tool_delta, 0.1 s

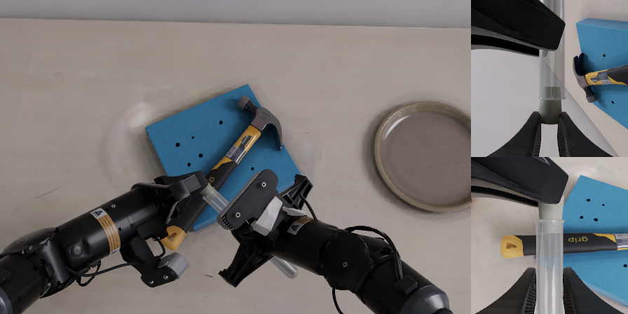R 0 730 226, -57 69 44, 61 1 79, 19. L -56 705 261, 72 40 57, -52 85 6, 13. Camera 886, 0 92 39, 100 0 0

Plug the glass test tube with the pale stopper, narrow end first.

R500500500500500500489 L502501501500500500495
